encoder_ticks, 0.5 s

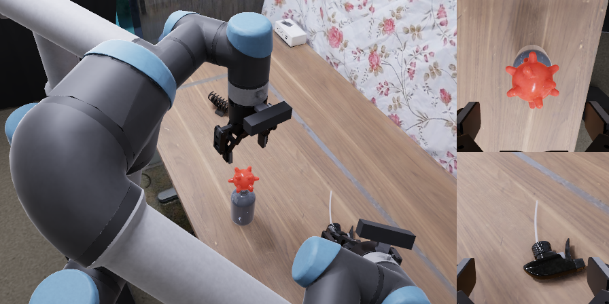R joints -223 -76 113 -109 -39 -102, 557 -325 161, 37 71 -60, 81 -57 -17, 85. L joints -233 -84 96 -103 -90 29, 423 -93 260, 0 0 -100, -99 -13 0, 80. Camera 140 -614 887, 29 62 -73, 91 -42 0
-489,1188,3338,813,1599,885,85,-605,1095,3145,881,1024,2382,80

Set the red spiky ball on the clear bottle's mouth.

done
